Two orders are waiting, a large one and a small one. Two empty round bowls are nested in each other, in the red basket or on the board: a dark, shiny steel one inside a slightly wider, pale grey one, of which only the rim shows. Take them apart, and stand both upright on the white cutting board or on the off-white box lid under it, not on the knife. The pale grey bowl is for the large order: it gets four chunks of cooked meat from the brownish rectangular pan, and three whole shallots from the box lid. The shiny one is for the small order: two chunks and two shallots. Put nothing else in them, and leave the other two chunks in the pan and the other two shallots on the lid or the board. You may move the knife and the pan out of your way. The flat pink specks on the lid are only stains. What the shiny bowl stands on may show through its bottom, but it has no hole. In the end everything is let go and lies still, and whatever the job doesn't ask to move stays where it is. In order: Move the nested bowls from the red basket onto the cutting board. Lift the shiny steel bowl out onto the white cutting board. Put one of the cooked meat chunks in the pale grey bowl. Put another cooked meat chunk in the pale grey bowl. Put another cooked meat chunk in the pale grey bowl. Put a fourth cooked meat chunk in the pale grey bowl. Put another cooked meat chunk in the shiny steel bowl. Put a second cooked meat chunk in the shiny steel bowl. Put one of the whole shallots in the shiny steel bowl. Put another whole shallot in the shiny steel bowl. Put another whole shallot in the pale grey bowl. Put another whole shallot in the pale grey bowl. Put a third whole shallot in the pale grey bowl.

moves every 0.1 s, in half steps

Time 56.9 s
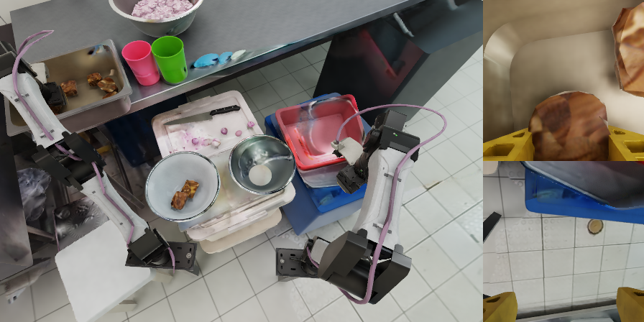C563 R582670325514598515583480553060 L356659383472589537591513539038

L502504499
L502504499
L502504499
L507482497503502505490
L511460496508502508490
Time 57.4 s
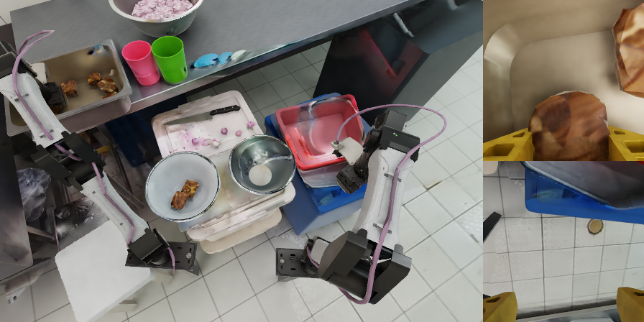C563 R582670325514598515583480553060 L356659383472588537591513539038

L518404494521502517490
L525352490533502526490
L545304484548504538490
L562268480561506547490
L596284467551514537490
